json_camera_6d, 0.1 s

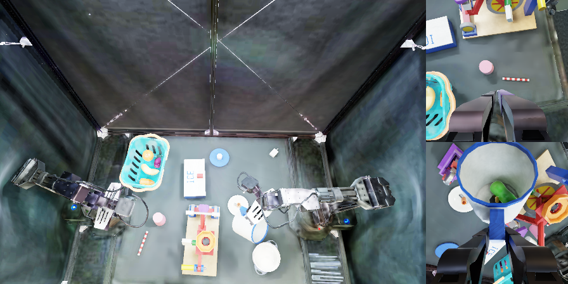R 140 262 960, -35 43 83, -70 48 -53, 17. L -308 252 921, 37 48 80, -20 88 -44, 0. Camera 1247, 2 -44 -90
{"right": {"position": [0.140, 0.262, 0.960], "rotation": [0.626, 0.769, -0.134, -0.698, 0.476, -0.535], "gripper": 0.017}, "left": {"position": [-0.308, 0.252, 0.921], "rotation": [0.908, 0.002, -0.419, -0.204, 0.876, -0.438], "gripper": 0.000}}

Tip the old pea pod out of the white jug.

{"right": {"position": [0.131, 0.296, 0.947], "rotation": [0.727, 0.686, 0.027, -0.569, 0.624, -0.536], "gripper": 0.000}, "left": {"position": [-0.308, 0.252, 0.921], "rotation": [0.908, 0.002, -0.419, -0.204, 0.876, -0.437], "gripper": 0.000}}
